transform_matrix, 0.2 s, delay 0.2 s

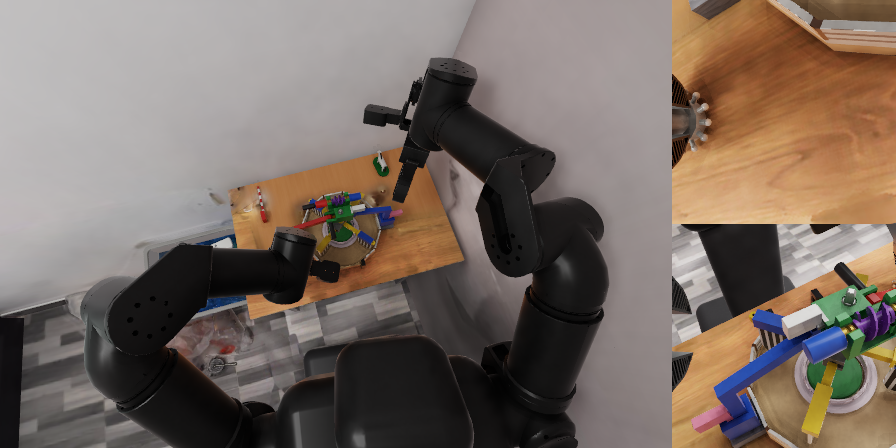R 438 -133 218, -49 26 -83, 75 -37 -56, 24. L 335 195 28, 9 26 -96, -95 30 -1, 17. Camera 163 52 908, 31 -4 -95, -15 -99 -1
right matrix: 0.448 0.745 -0.494 0.438 0.894 -0.367 0.258 -0.133 0.011 -0.557 -0.830 0.218; gripper: 0.024
left matrix: -0.287 -0.954 0.091 0.335 -0.918 0.301 0.259 0.195 -0.275 -0.009 -0.962 0.028; gripper: 0.017

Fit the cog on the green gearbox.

right matrix: 0.445 0.747 -0.495 0.438 0.896 -0.364 0.256 -0.133 0.011 -0.557 -0.831 0.219
left matrix: -0.287 -0.954 0.090 0.338 -0.918 0.301 0.260 0.194 -0.275 -0.008 -0.962 0.055; gripper: 0.000
